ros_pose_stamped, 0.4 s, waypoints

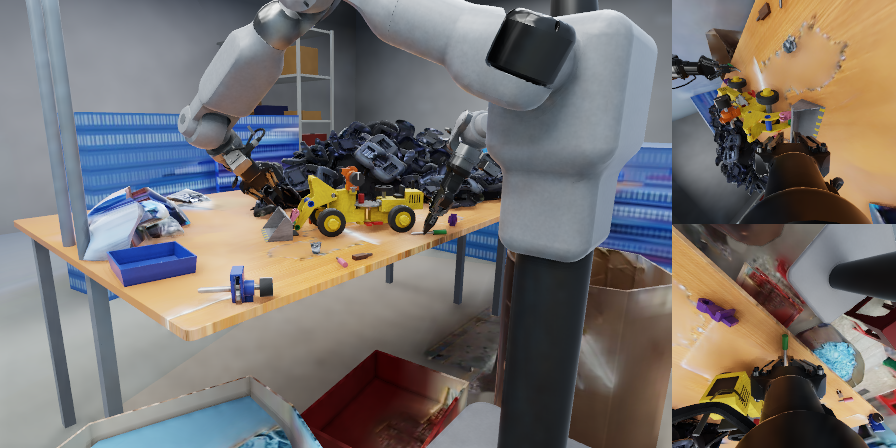R 347 -126 11, 31 32 -89, -71 70 0, 7. L 617 150 96, 14 -74 -66, 40 65 -65, 22. Camera -249 853 295, 67 -71 -23, -73 -68 0
right_pose: {position: {x: 0.3469, y: -0.1262, z: 0.0111}, orientation: {x: -0.377, y: 0.897, z: 0.090, w: 0.211}}
right_gripper: {position: 0.0071}
left_pose: {position: {x: 0.6167, y: 0.1500, z: 0.0960}, orientation: {x: 0.163, y: 0.896, z: -0.387, w: 0.146}}
left_gripper: {position: 0.0222}

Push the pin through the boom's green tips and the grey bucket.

right_pose: {position: {x: 0.3420, y: -0.1140, z: 0.0568}, orientation: {x: -0.353, y: 0.915, z: 0.089, w: 0.175}}
right_gripper: {position: 0.0000}
left_pose: {position: {x: 0.6044, y: 0.1437, z: 0.1111}, orientation: {x: 0.065, y: 0.868, z: -0.443, w: 0.213}}
left_gripper: {position: 0.0269}
